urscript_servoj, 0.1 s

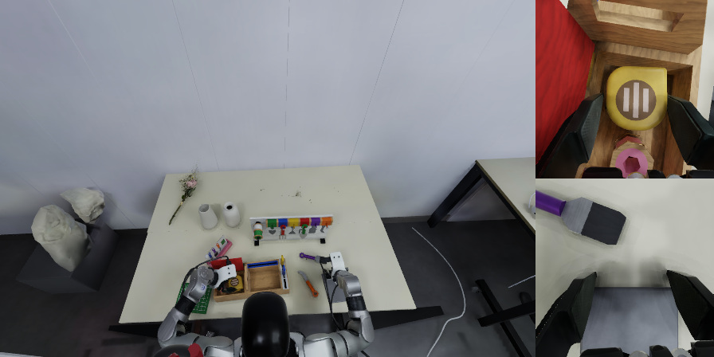R joints -28 -56 -3 1 56 72 -1, 308 -282 11, 54 4 -84, 8 -100 0, 63. L joints -41 72 -24 -14 -28 37 -65, 261 139 66, 11 -59 -80, -98 -21 1, 56. Camera -54 -19 1076, 65 0 -76, -4 -100 -3
servoj([-0.4810, -0.9754, -0.0496, 0.0162, 0.9716, 1.2582, -0.0206]) # right
rq_move(59) # right
servoj([-0.7186, 1.2522, -0.4237, -0.2412, -0.4822, 0.6491, -1.1293]) # left
rq_move(80) # left

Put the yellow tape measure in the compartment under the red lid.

servoj([-0.3932, -0.9815, -0.0897, -0.0547, 1.0241, 1.2741, -0.0617]) # right
rq_move(57) # right
servoj([-0.7042, 1.2533, -0.4230, -0.2414, -0.4809, 0.6388, -1.1213]) # left
rq_move(41) # left
